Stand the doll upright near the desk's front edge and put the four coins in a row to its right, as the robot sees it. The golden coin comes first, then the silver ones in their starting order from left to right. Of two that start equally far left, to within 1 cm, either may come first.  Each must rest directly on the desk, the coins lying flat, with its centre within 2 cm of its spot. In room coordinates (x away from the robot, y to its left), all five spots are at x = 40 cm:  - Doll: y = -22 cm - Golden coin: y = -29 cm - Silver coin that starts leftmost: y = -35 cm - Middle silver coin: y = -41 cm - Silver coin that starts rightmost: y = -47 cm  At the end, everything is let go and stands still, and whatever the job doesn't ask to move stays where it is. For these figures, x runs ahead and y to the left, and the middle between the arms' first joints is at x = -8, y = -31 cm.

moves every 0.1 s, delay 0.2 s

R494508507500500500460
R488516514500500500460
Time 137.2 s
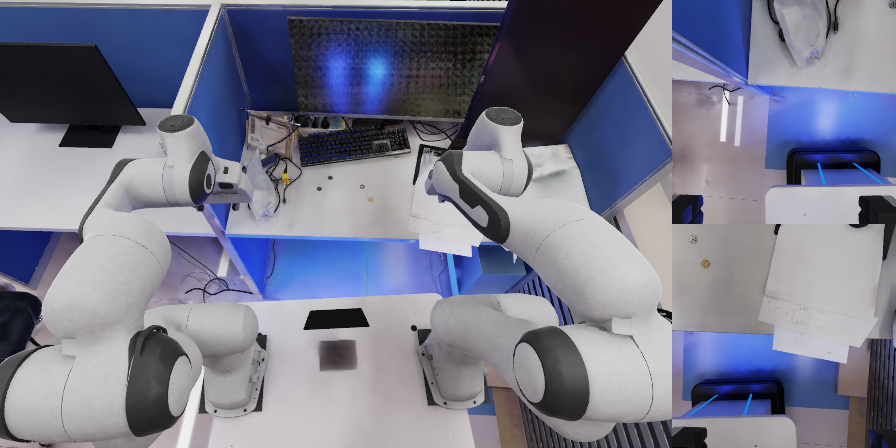C560 R584697385499600498600501501078e587613271 L428696378499600495600501502078e433614265

R481525522500500500472
R475534527499500500494
R472539529498500500510
R470541531
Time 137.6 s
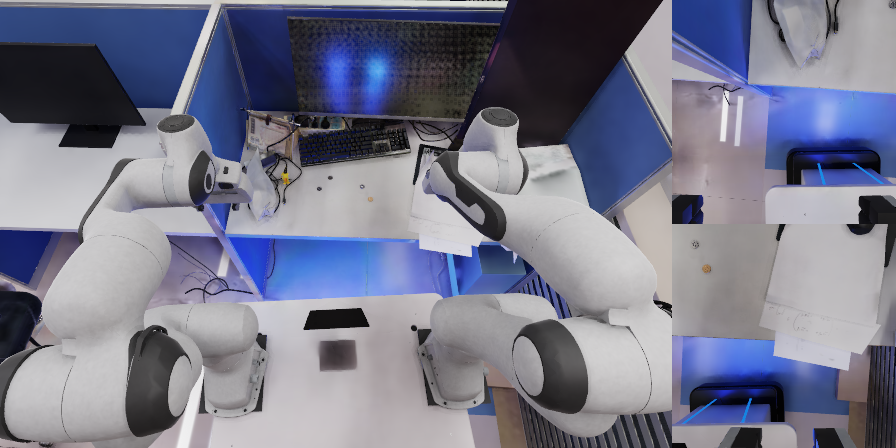C560 R582699388499600500600501502029e587611274 L428696378499600495600501502078e433614265

R470540533
R469540535
R475531528
R475532528
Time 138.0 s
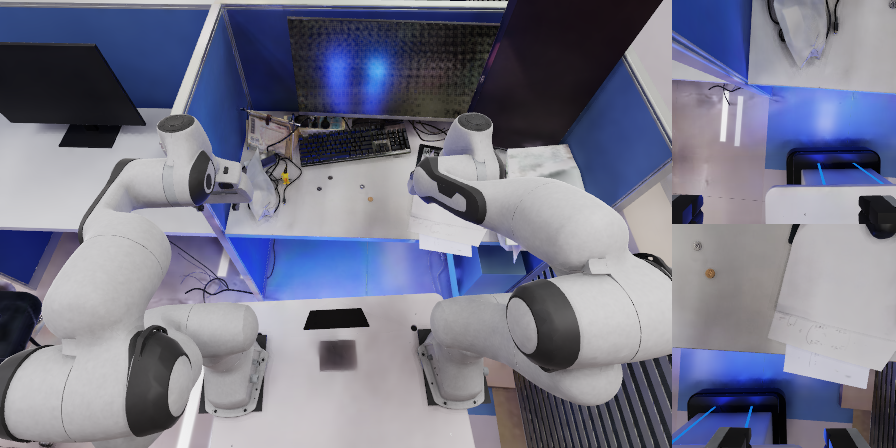C560 R575709395500600500600500503035e586607287 L428696378499600495600501502078e433614265

R475533529
R472536532
R476531526
R475533527
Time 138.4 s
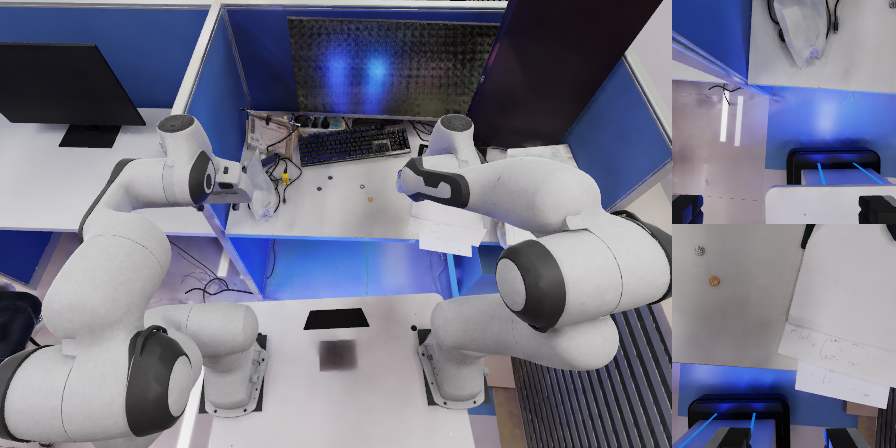C560 R570716401500600499600500503035e584606299 L428696378499600495600501502078e433614265

R474535528499502501500
R472538531
R476532526
R476535527
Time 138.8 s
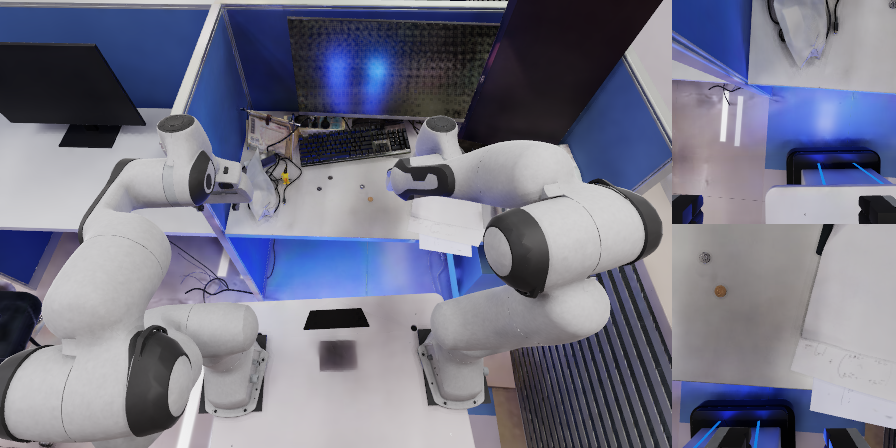C560 R563725408500600499600500503035e582606314 L428696378499600495600501502078e433614265

R476536528
R475540531500500499500
R479534526
R478536526
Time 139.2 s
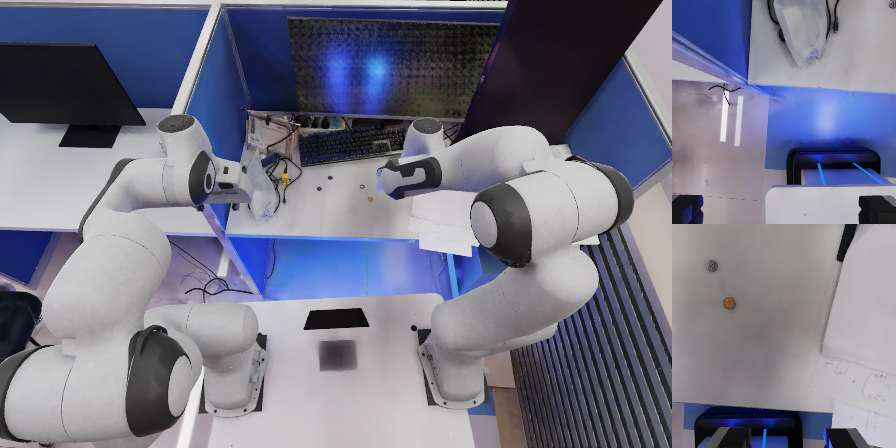C560 R557733415499600499600501502035e580609326 L428696378499600495600501502078e433614265

R477538528
R474540530
R478535525
R478537526
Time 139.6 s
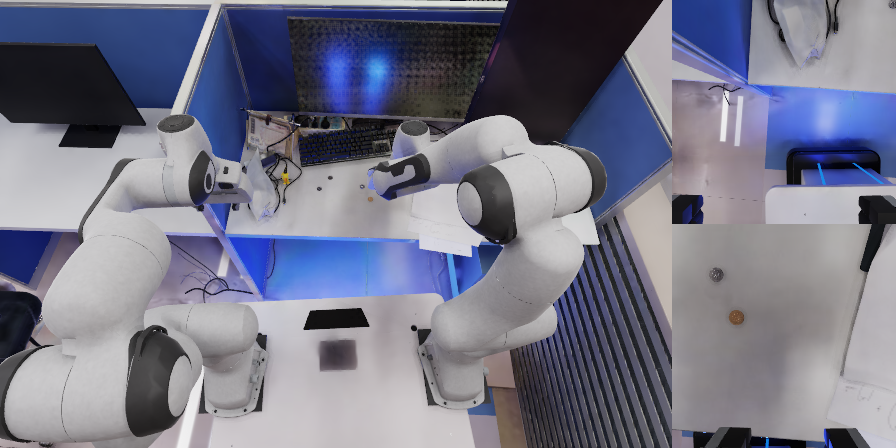C560 R551741421499600499600501503035e578613337 L428696378499600495600501502078e433614265

R478539527
R477542530
R481536525
R482536524
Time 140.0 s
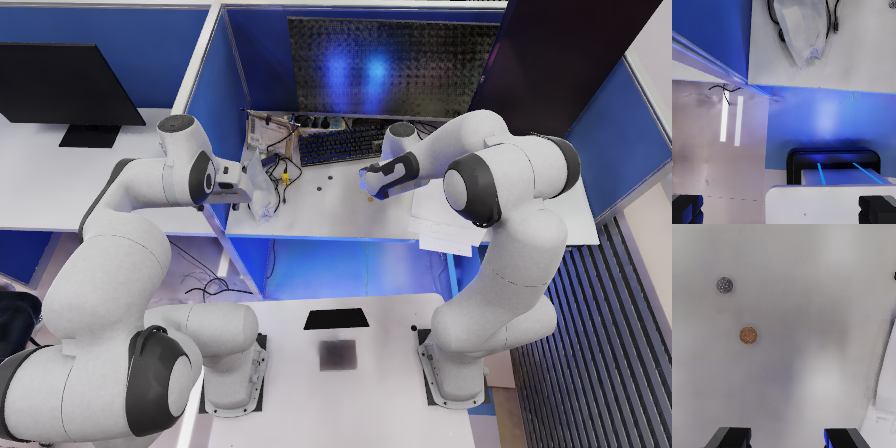C560 R545749427499600499600501503035e576618347 L428696378499600495600501502078e433614265

R485533522
R487531521
R488528519
R490525516
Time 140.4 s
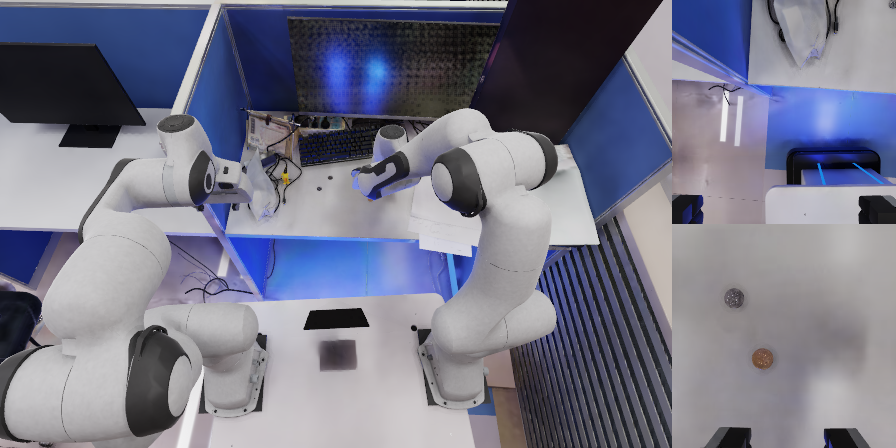C560 R541756431498600498600502503035e573624355 L428696378499600495600501502078e433614265

R492522514
R493519512502500498500
R494518511
R494517510
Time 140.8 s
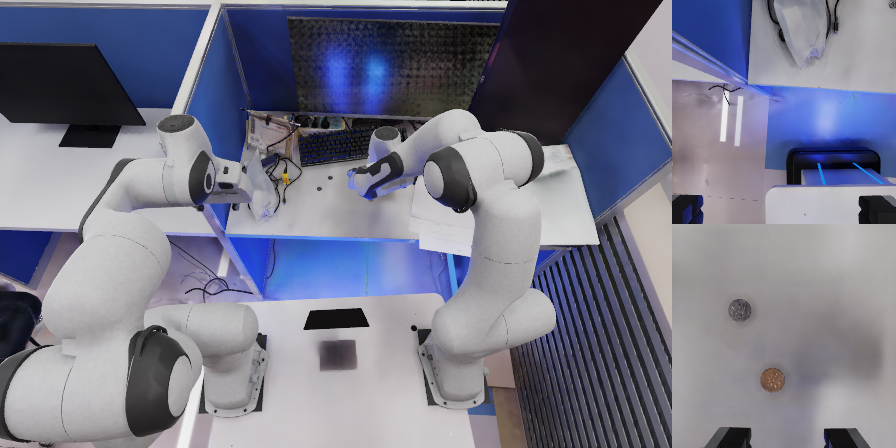C560 R538762435498600498600502503035e571629360 L428696378499600495600501502078e433614265

R495517509
R495516509
R496514508
R497512507
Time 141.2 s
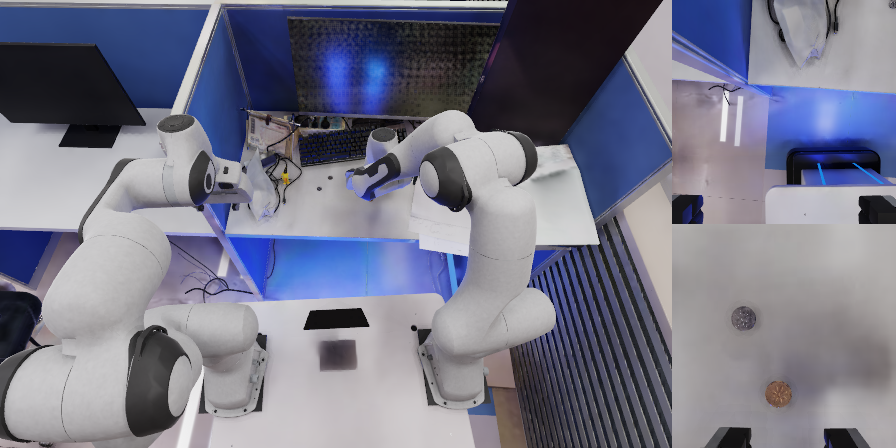C560 R536764437499600499600501503035e570631362 L428696378499600495600501502078e433614265

R498510505
R499509504
R499509504
R499508503
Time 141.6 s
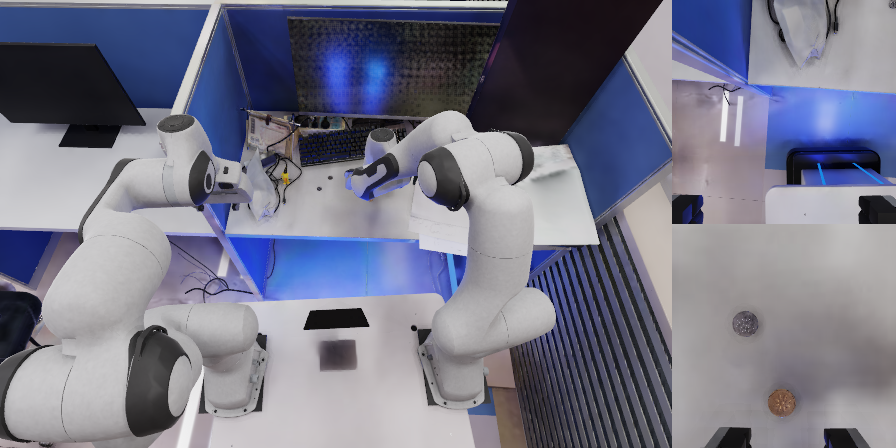C560 R536765438499600499600501503035e569633363 L428696378499600495600501502078e433614265

R499508503
R499506502
R499503502
hold
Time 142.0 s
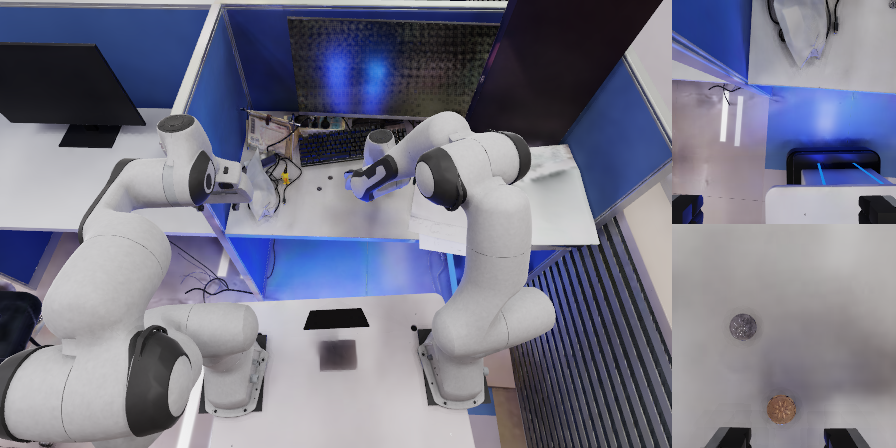C560 R535767438500600500600500503035e569634364 L428696378499600495600501502078e433614265

hold
R501498500
R501498499
R501499498
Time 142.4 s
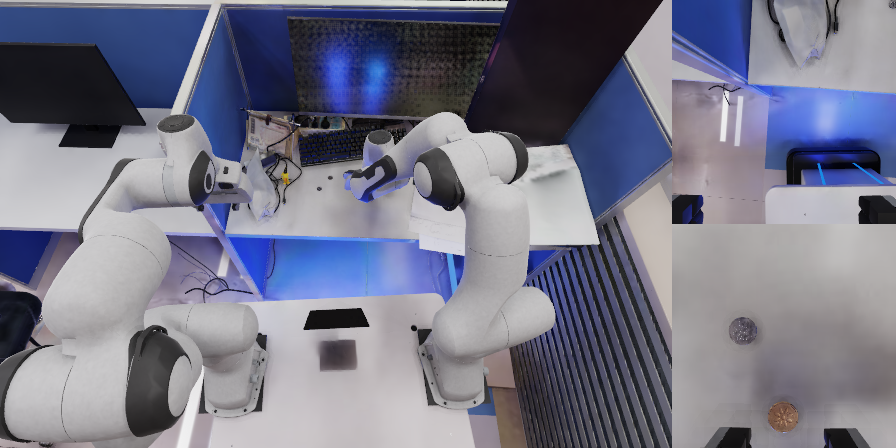C560 R535768439500600500600500503035e568635364 L428696378499600495600501502078e433614265

R501499498
R501499498
R501499498
R501499498
R501499498
R499506498
R497513497
R496517497
R496518498
R497517499
R498516501
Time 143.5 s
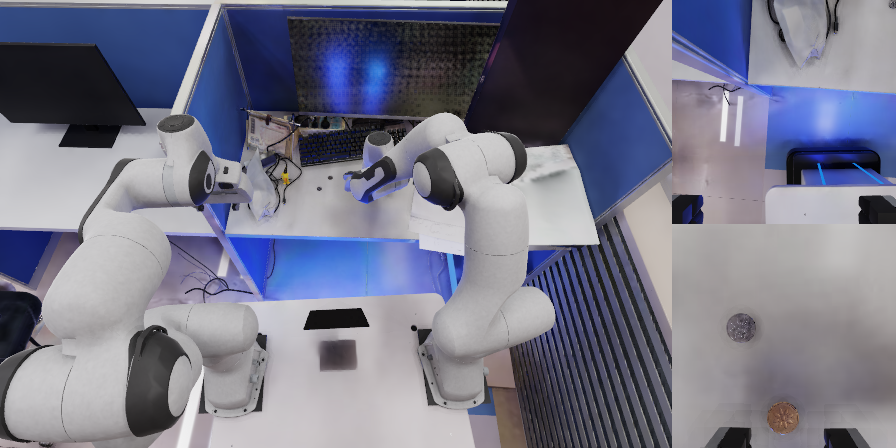C560 R535770438500600499600500503035e568635365 L428696378499600495600501502078e433614265

R498514503
R498514504
R498514504
R497514505
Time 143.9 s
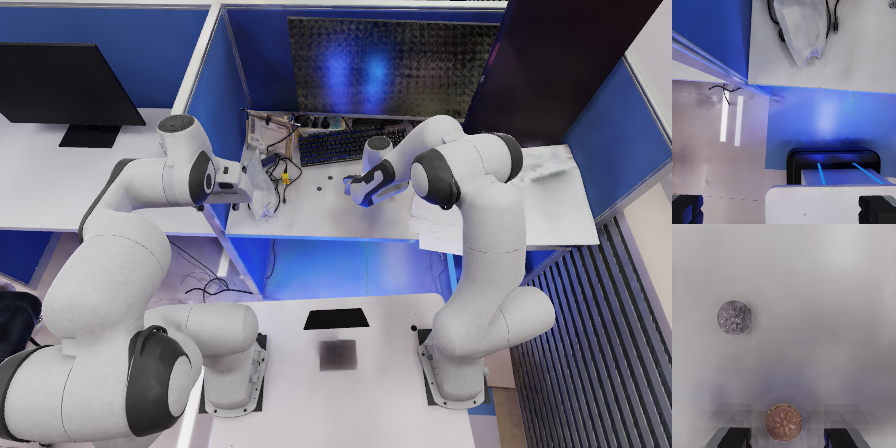C560 R535773437500600499600500503035e567637366 L428696378499600495600501502078e433614265

R497512505
R497509506
R497506506
R497505506
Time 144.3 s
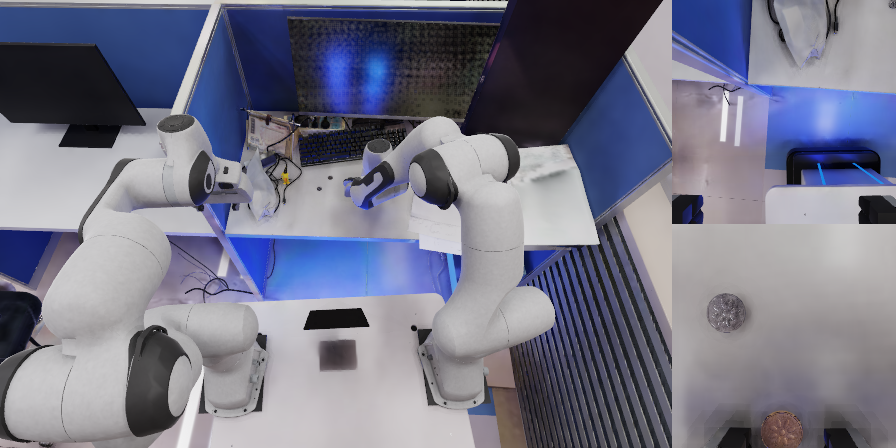C560 R535776437500600499600500503035e567639367 L428696378499600495600501502078e433614265

R497505506
R497505505
R498505504
R498505504
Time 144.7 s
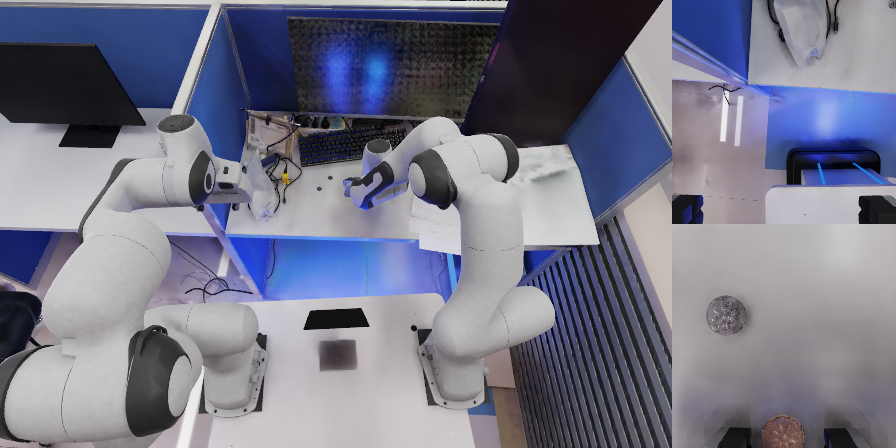C560 R535776437500600499600500503035e567639368 L428696378499600495600501502078e433614265

R498505504
R498505504
R498505504
R498505504
R498505504
R498505504
R498505504
R498503504501500500495
R498502504501500500495
R498502504500500500494
R500502503500501500494
R500502502500501500495
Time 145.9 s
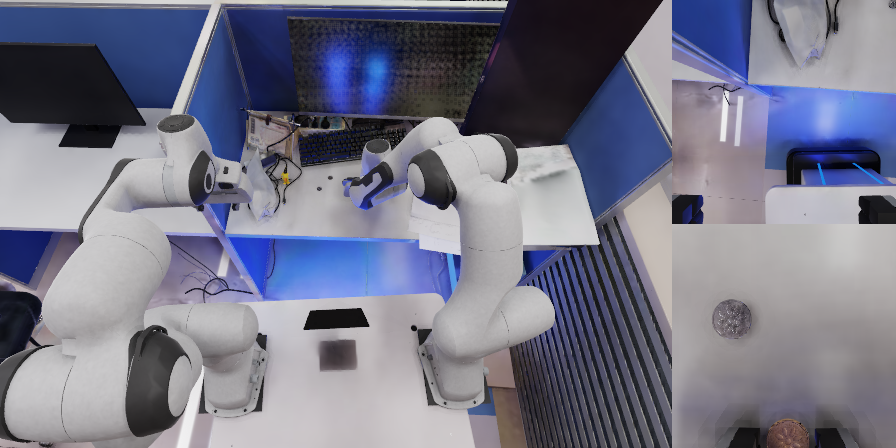C560 R534776438500600500600500503026e566639368 L428696378499600495600501502078e433614265

R501503502500501500494
R501502501500500500495
R500502500500500500495
R500497500500500500507
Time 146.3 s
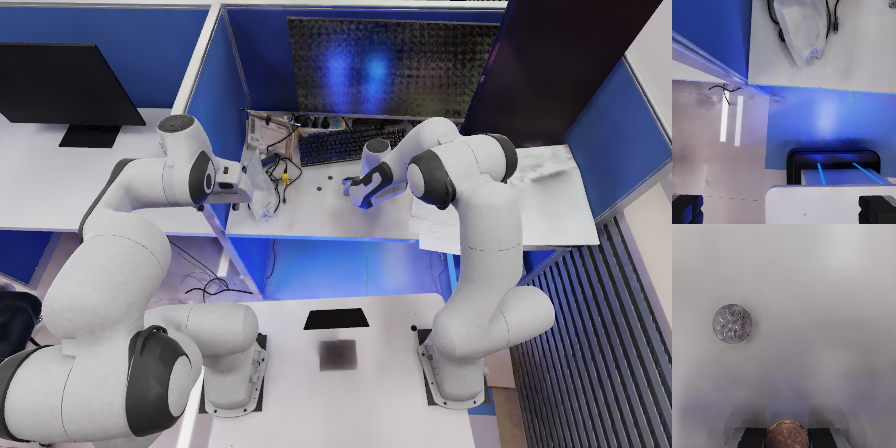C560 R534776438500600500600500503019e566640368 L428696378499600495600501502078e433614265

R500492500
R500492500
R500492500
R500492499
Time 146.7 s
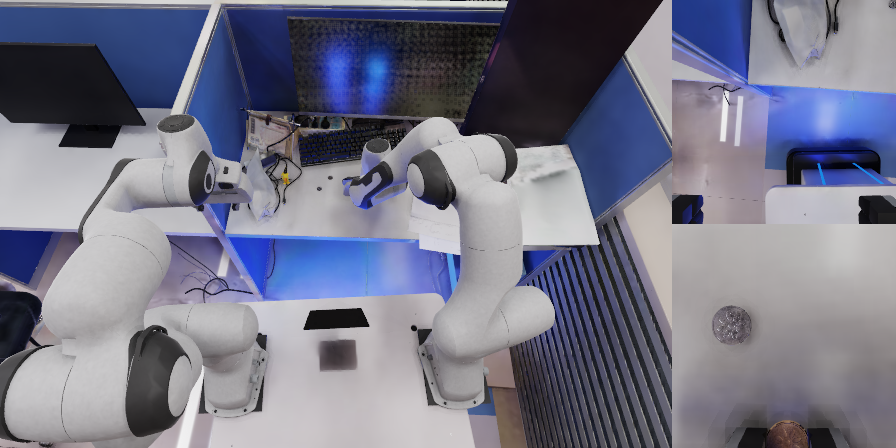C560 R534776438500600500600500503019e566640368 L428696378499600495600501502078e433614265

R500493498
R501493498
R501493498
R501494497
R501496496
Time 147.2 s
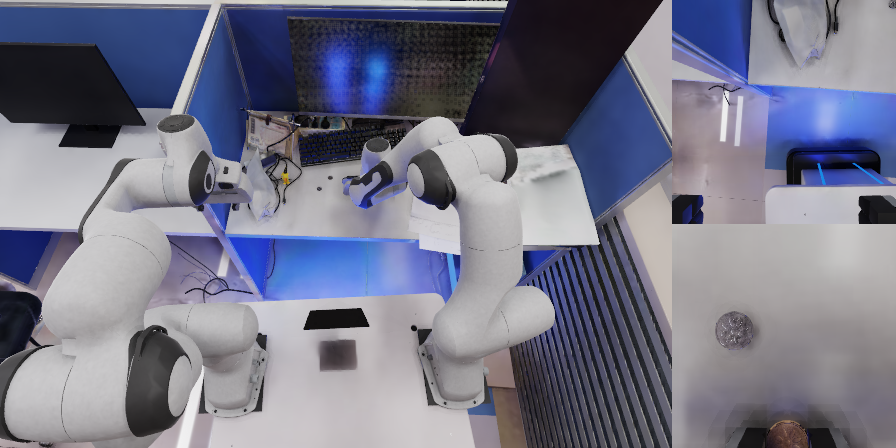C560 R534775439500600501600500503019e566640368 L428696378499600495600501502078e433614265

R501498495
R501499495
R501500496
R500500497
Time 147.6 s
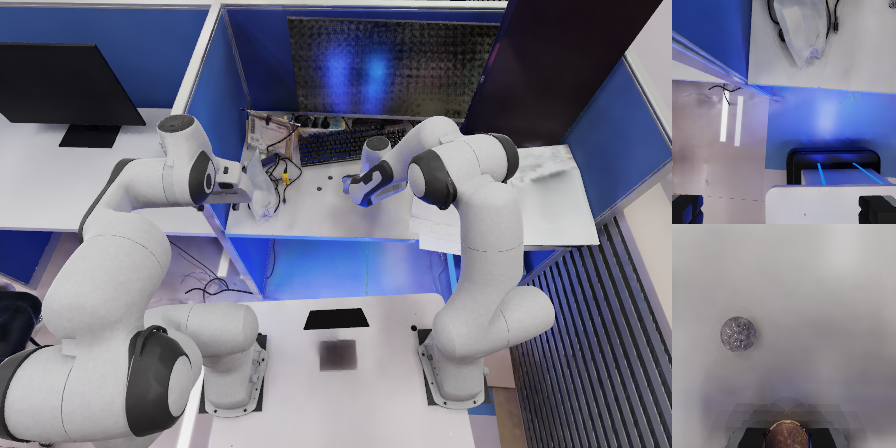C560 R534774439500600501600500503019e566639367 L428696378499600495600501502078e433614265

hold
hold
hold
hold
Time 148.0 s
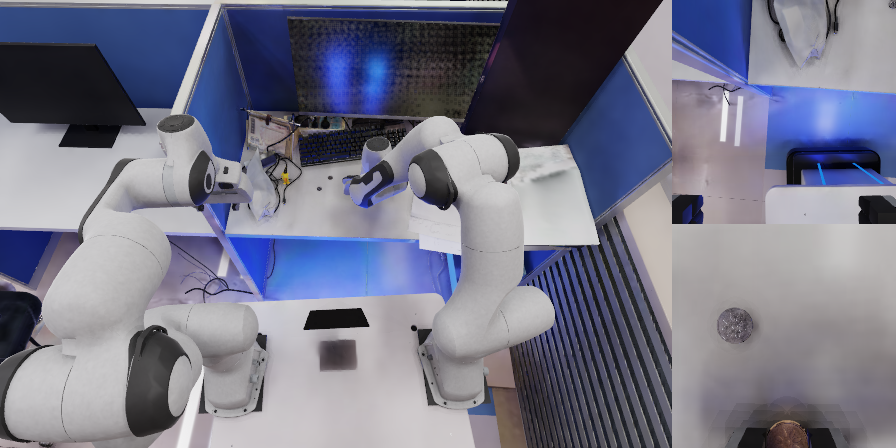C560 R534774438500600500600500503019e566638367 L428696378499600495600501502078e433614265

R492490497
R484480493
R471479487
R461481482
R466488483
R465495481
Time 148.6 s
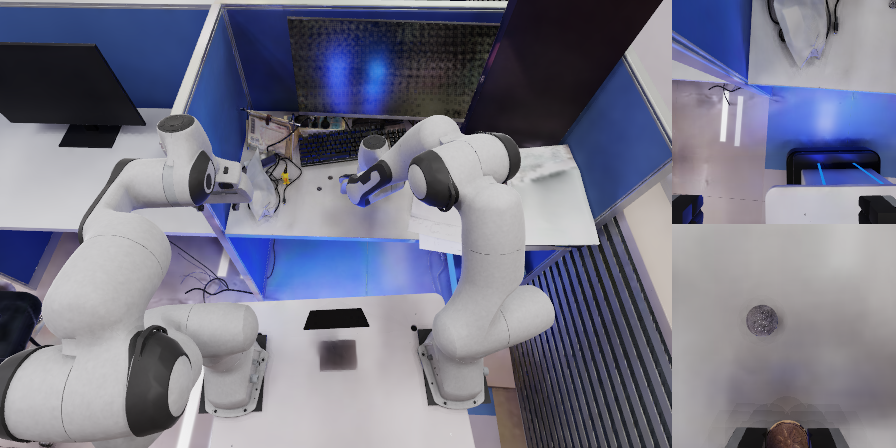C560 R530770437500600500600500504019e565636365 L428696378499600495600501502078e433614265

R464499481
R470501485
R466502484
R463501483
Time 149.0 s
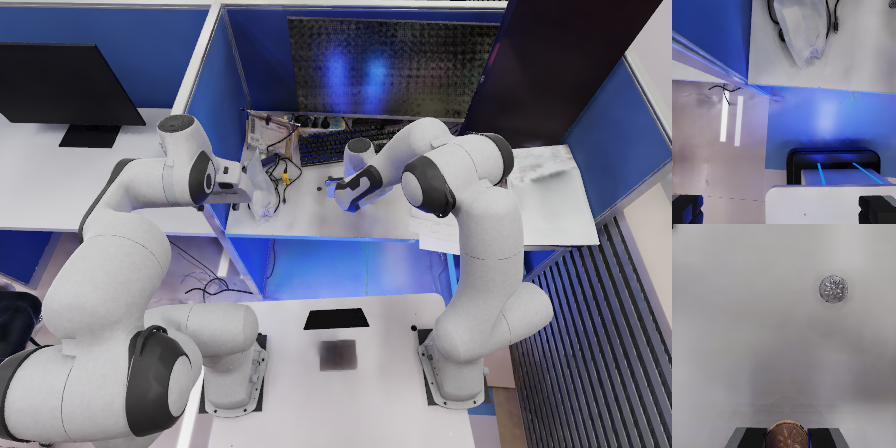C560 R520768431500600501600500504019e561634361 L428696378499600495600501502078e433614265

R468501486
R469504487
R472506490
R476507492
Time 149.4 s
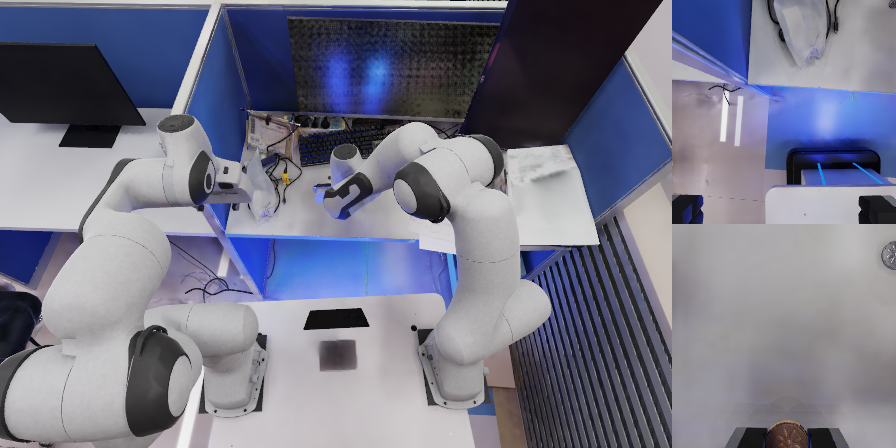C560 R509768425500600500600500504019e556634359 L428696378499600495600501502078e433614265

R479511495
R483514498
R486517500
R489516503
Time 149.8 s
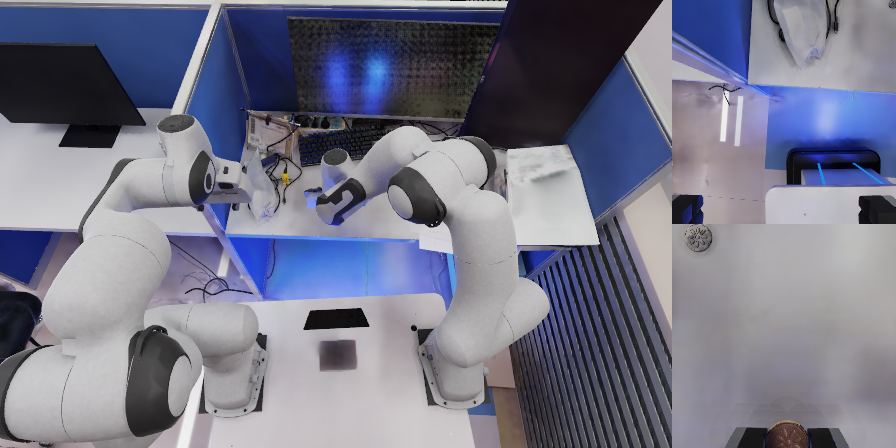C560 R503768420500600500600500504019e553634357 L428696378499600495600501502078e433614265

R491517506
R493518509
R493519510
R493520510
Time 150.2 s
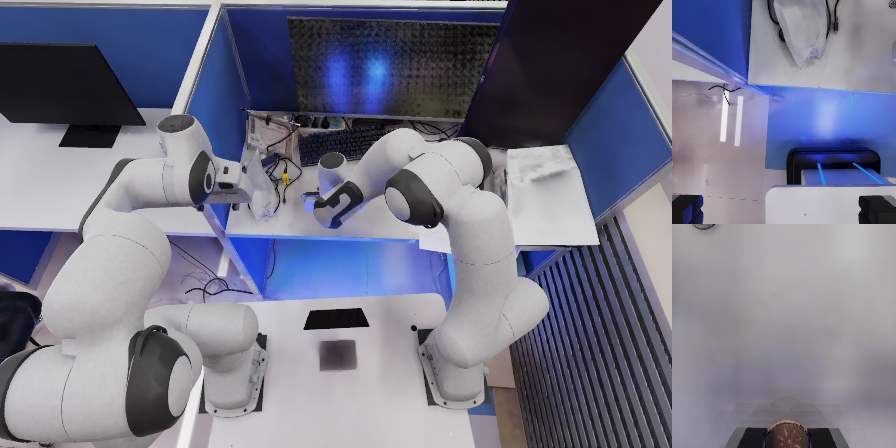C560 R501770418501600499600499504019e552635357 L428696378499600495600501502078e433614265

R493520510
R493517510
R493514510
R493512511
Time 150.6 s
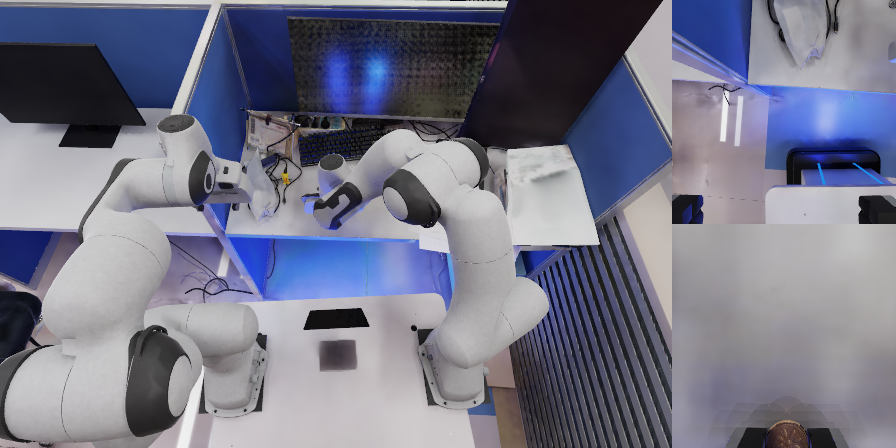C560 R501772418501600498600499504019e551637359 L428696378499600495600501502078e433614265

R493511511
R495510509
R497508507
R499505504
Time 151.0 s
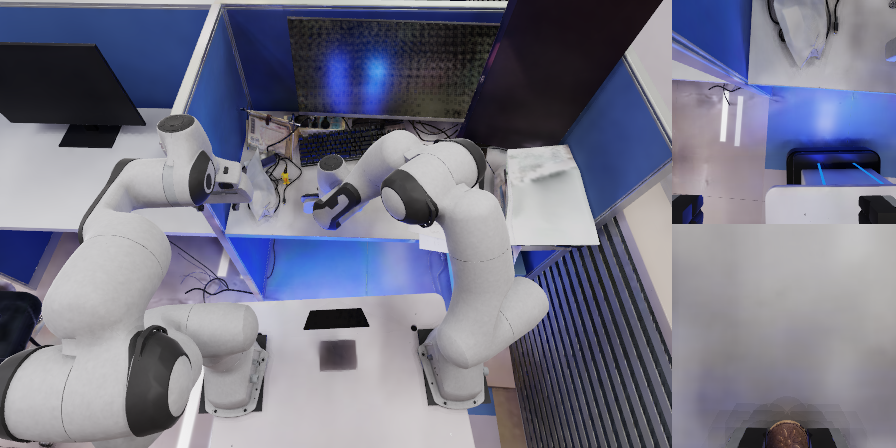C560 R500774419501600499600499503019e551638360 L428696378499600495600501502078e433614265

R500501502
hold
R501498499
R501498499
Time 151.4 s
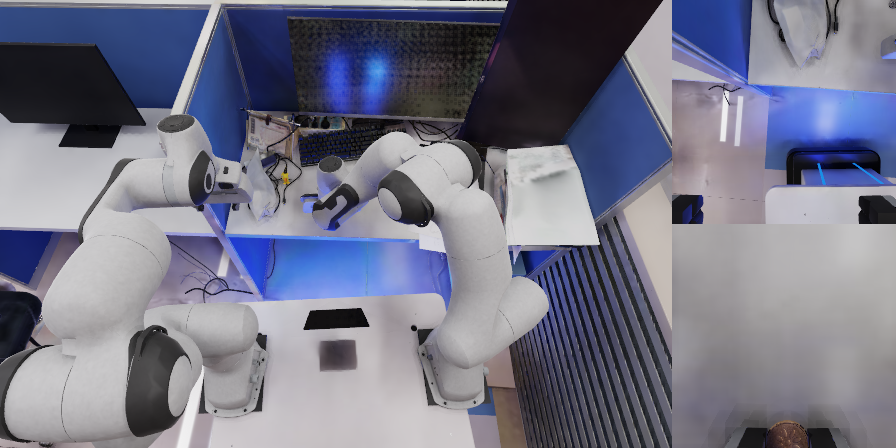C560 R499776421500600500600500503019e550640361 L428696378499600495600501502078e433614265

R501498498
R501498498
R501498499
R501498499
R501498499
R501498499
R501498499499500500516
R501497499499500500516
R501491499499500500512
R501485499
R494476505502498501516
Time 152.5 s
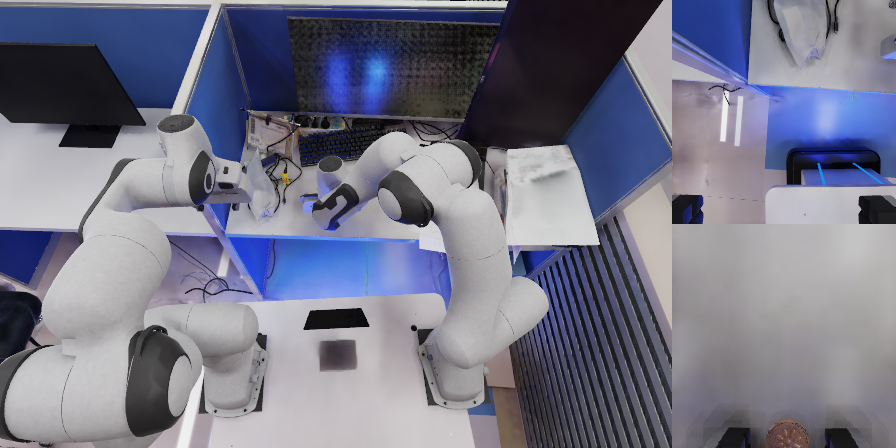C560 R499776421500600500600500503036e550640361 L428696378499600495600501502078e433614265

R487469510504497502516
R475461519506495502511
R464456527508494502500
R461461531507494502500
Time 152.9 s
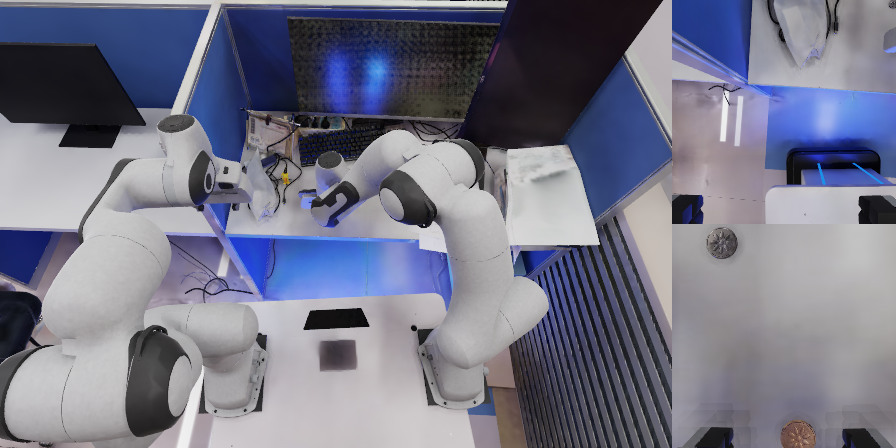C560 R498772423498600503600502503052e550638359 L428696378499600495600501502078e433614265

R462468532506495501500
R466477530505495500500
R467488532505495500500
R465498535505495500500
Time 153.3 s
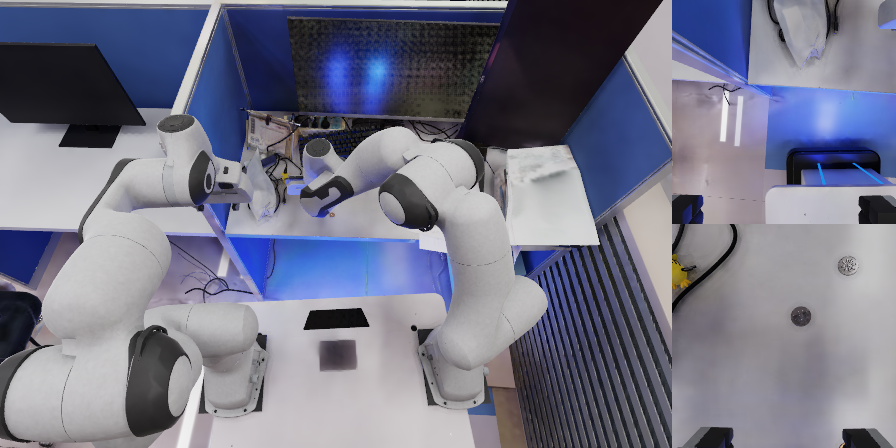C560 R485758431493599512599506509052e549636357 L428696378499600495600501502078e433614265

R467507533505496499500
R466512535505496499500
R465513536505496499500
R466512535505496500500
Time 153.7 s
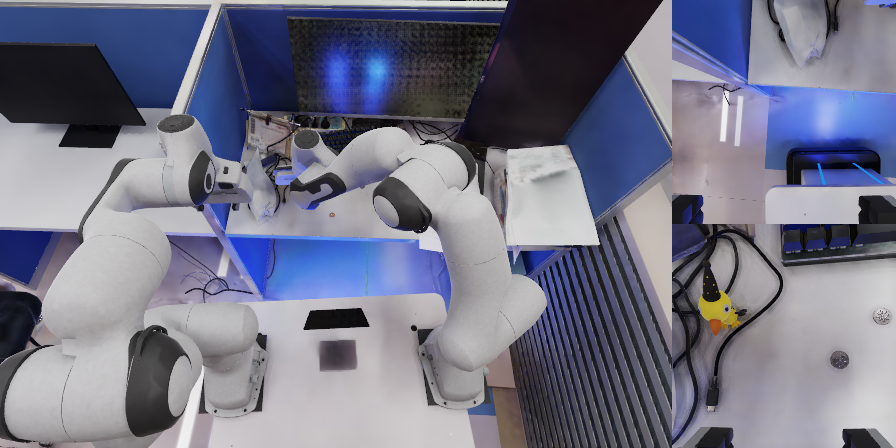C560 R475753439490598519599507513052e546640357 L428696378499600495600501502078e433614265

R475510528503497499500
R479509525503498499500
R482508523503498499500
R483507522503497499500
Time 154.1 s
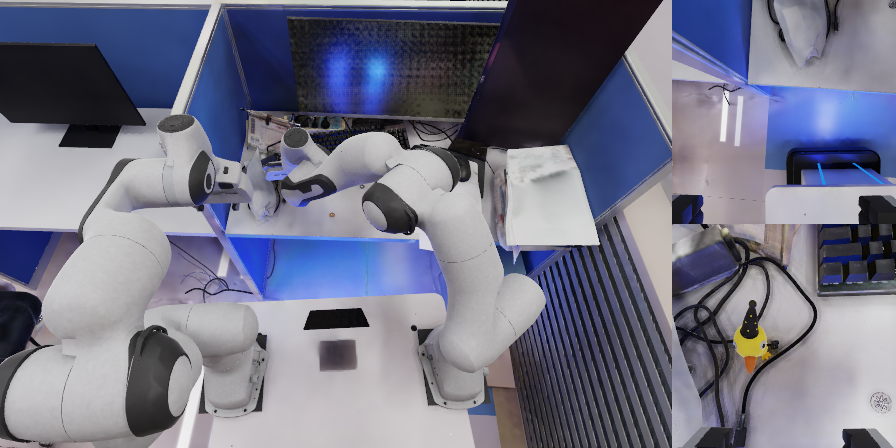C560 R467754445488596523598508517052e542647360 L428696378499600495600501502078e433614265

R485507520503497499500
R487508518502497499500
R491508514
R492508513502498499500
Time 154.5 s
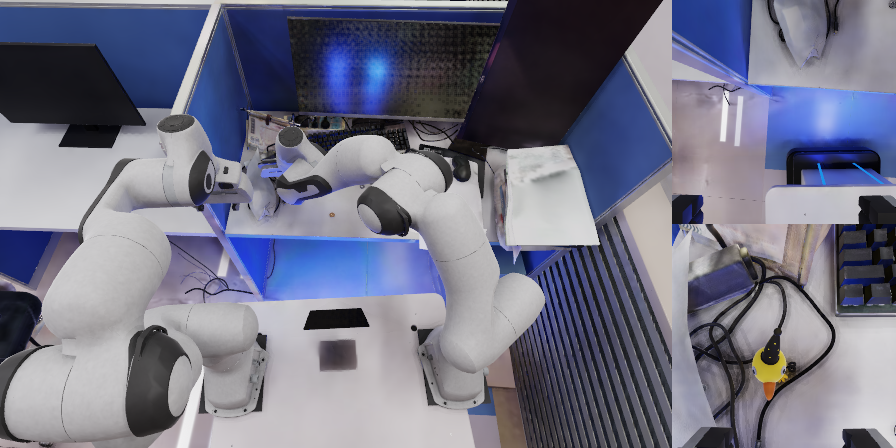C560 R462754449486596526598509518052e540651361 L428696378499600495600501502078e433614265

R493507513503497499500
R492506513504496499500
R491506514505496500500
R493506513504497500500
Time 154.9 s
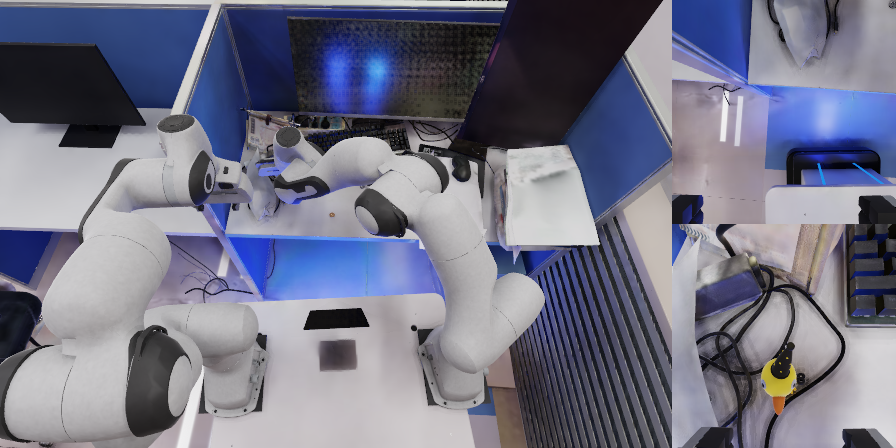C560 R460755451486595528598509519052e538654362 L428696378499600495600501502078e433614265

R495507511503497500500
R497507509502498500500
R498507509
R498506508
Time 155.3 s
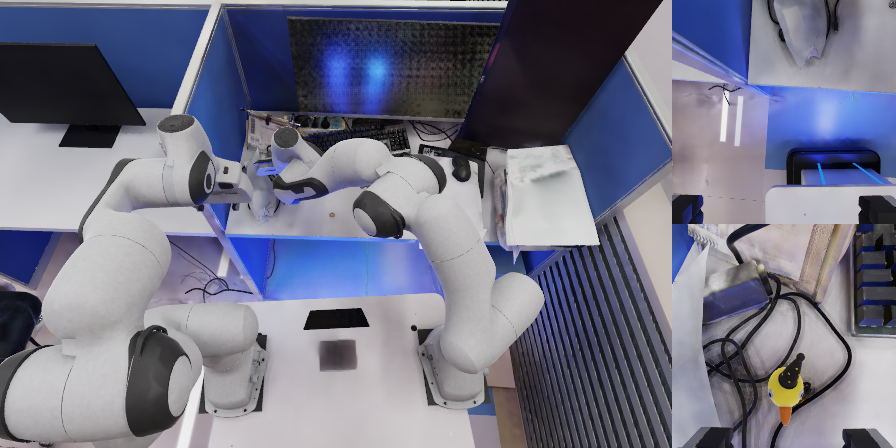C560 R458754453485594530597508521052e537655362 L428696378499600495600501502078e433614265

R498506508
R498506507
R498505505
R499503503
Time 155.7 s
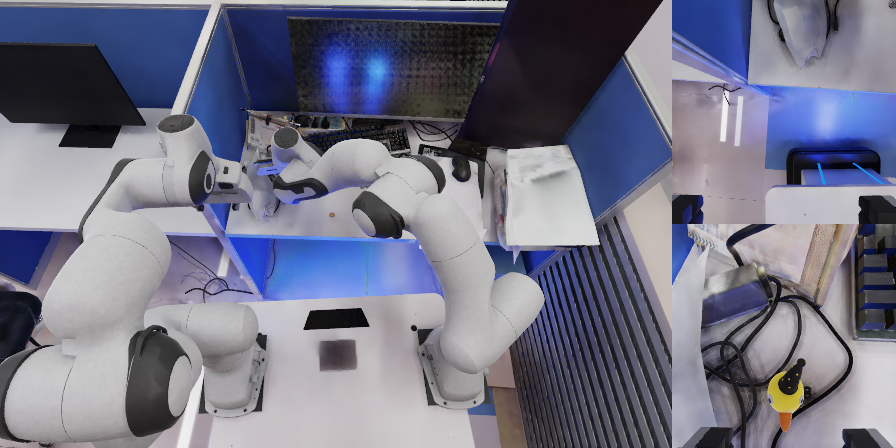C560 R458755454485594531597508522052e537656362 L428696378499600495600501502078e433614265

hold
hold
R501498500
R501498499
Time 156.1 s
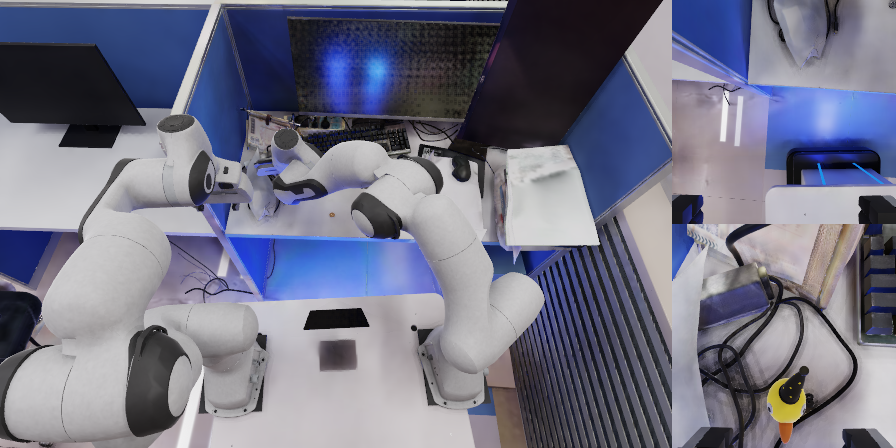C560 R457757455485594532597508523052e537658363 L428696378499600495600501502078e433614265

R501499499
R501499499
R501499499
R501499499
R501499499
R501499499
R500507502
R498516505
R497525508
R495531511
R495529512
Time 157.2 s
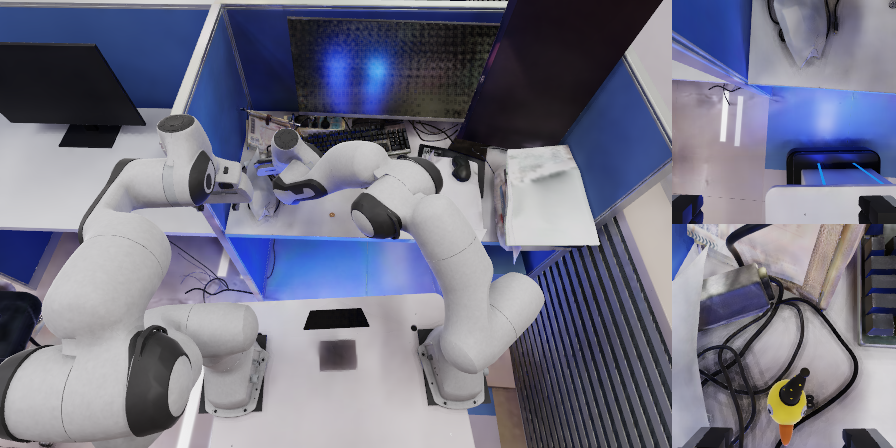C560 R457757455485594532597508523052e537659363 L428696378499600495600501502078e433614265

R494527512
R494522512
R494517511
R495513510500500501495
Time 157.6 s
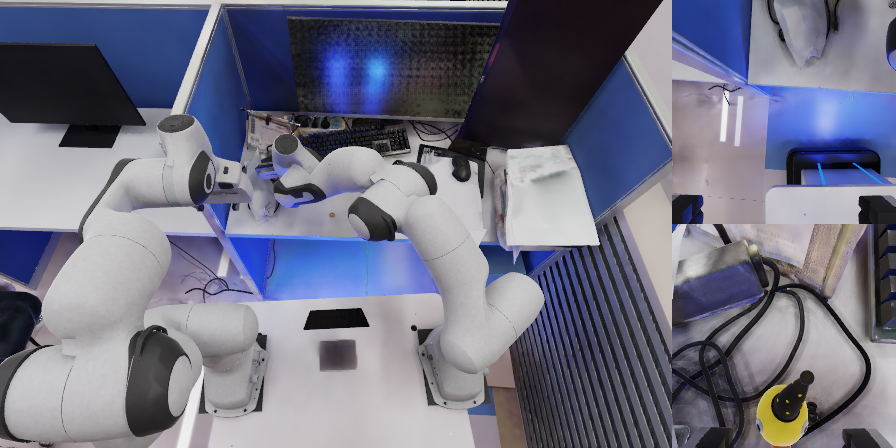C560 R457765457485594531597508523052e535666365 L428696378499600495600501502078e433614265

R496510508500500501495
R497507506
R498505505
R498503504
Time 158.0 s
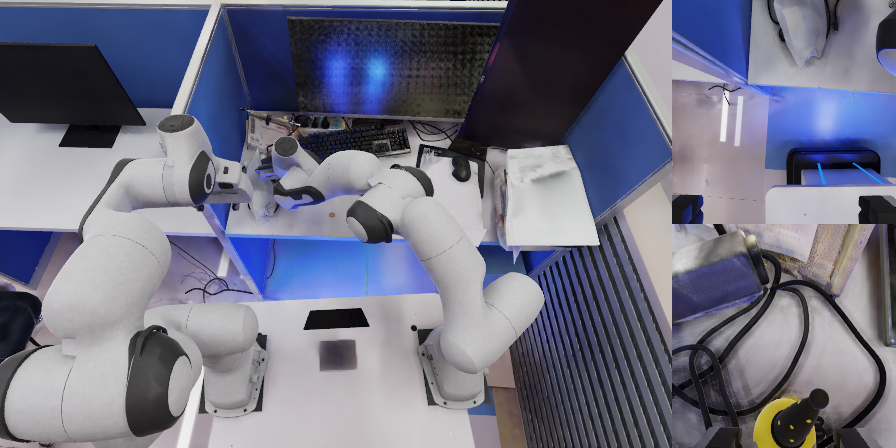C560 R456768458485594532597508523044e535670366 L428696378499600495600501502078e433614265

R499502503
R499502503499500500495
R499502501499500500495
R499501500499500500494
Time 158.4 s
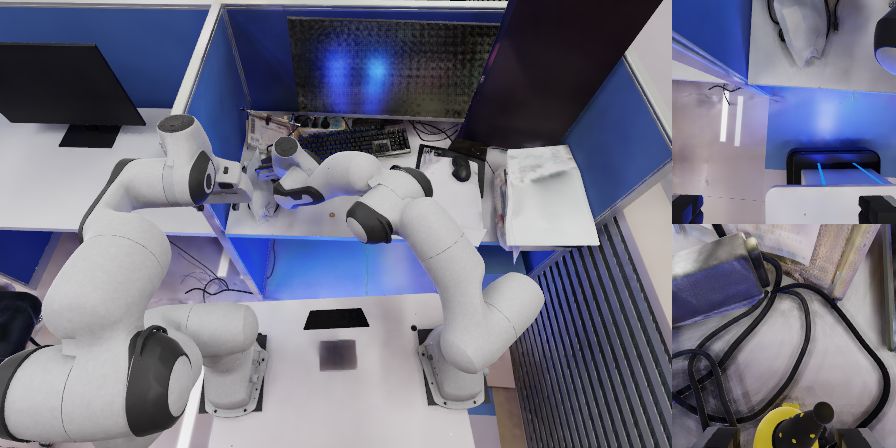C560 R455769459485593532597508524045e534671366 L428696378499600495600501502078e433614265

R499501499499500500494
R499500498499501500494
R499499498499500500494
R499499498499500500494
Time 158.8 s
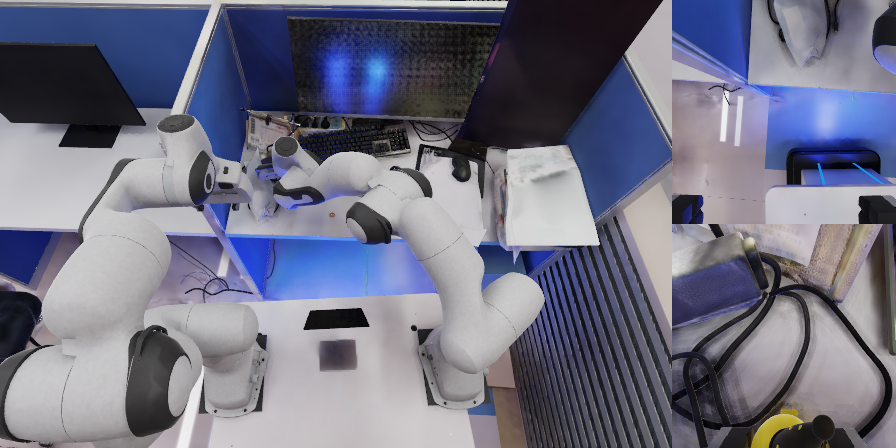C560 R455769460485593532597508524030e534672366 L428696378499600495600501502078e433614265

R499499498499500500494
R500499499500500500494
R500499499500500500495
R501499500500500500495
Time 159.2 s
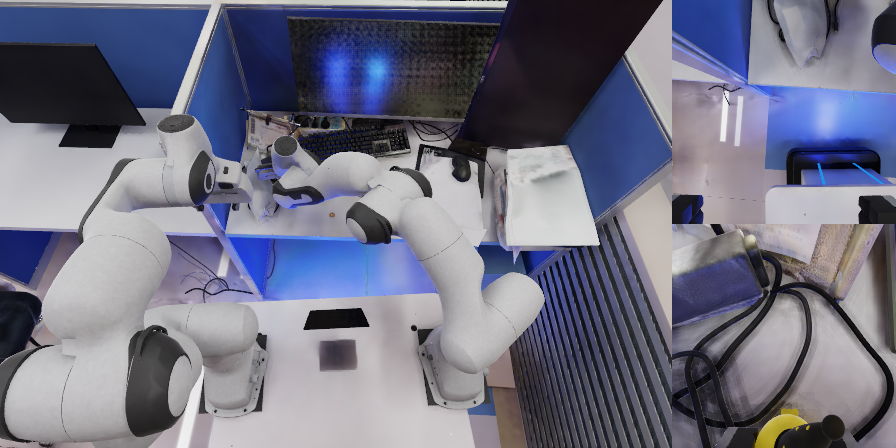C560 R455769459485594531597508523027e534672366 L428696378499600495600501502078e433614265

R501493500500500500507
R501487500
R501488499
R501489499
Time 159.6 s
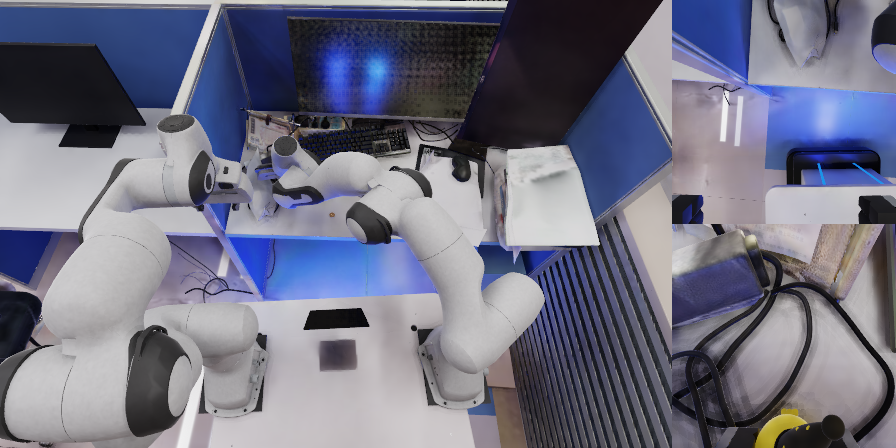C560 R455769459485594531597508523027e534672366 L428696378499600495600501502078e433614265

R502492498
R503494497
R503495497
R503495497
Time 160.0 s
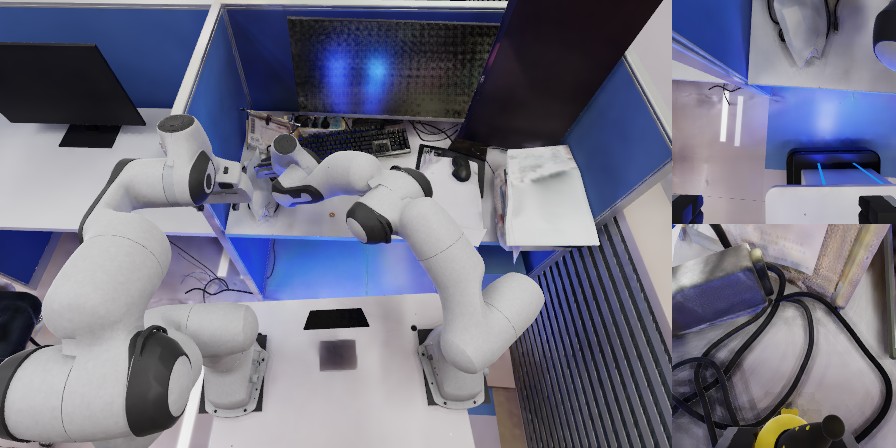C560 R454767460484593532597508523027e534672366 L428696378499600495600501502078e433614265

R503495497
R503496497
R503498496
R503500497
